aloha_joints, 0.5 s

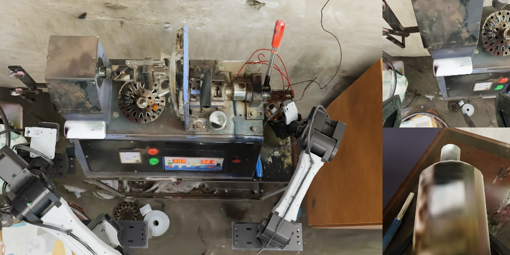R joints -27 174 90 10 -43 -47, 434 -323 -273, 50 51 -70, 52 -82 -23, 52. L joints 47 60 80 -77 28 42, 207 334 301, 67 2 -75, -4 -100 -7, 83. Camera 6 -4 1342, 24 0 -97, 2 -100 0
[0.816, 1.046, 1.393, -1.350, 0.491, 0.738, 0.85, -0.472, 3.029, 1.577, 0.175, -0.757, -0.822, 0.53]

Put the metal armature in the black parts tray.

[0.823, 1.068, 1.363, -1.447, 0.434, 0.727, 0.86, -0.468, 3.026, 1.585, 0.229, -0.776, -0.818, 0.11]
